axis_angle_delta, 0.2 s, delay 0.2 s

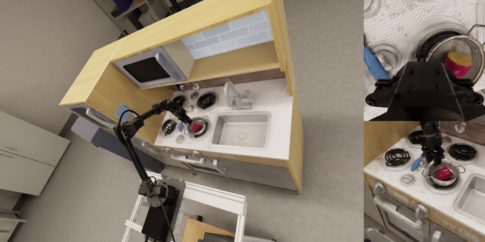R 368 35 123, -3 -19 -98, -25 -95 19, 25. Camera -13 -501 791, 40 60 -69, 28 -80 -53

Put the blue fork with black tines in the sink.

position: -1.8 3.9 2.0; rotation: 0.55 -0.28 0.78 13.8; gripper: 3.2
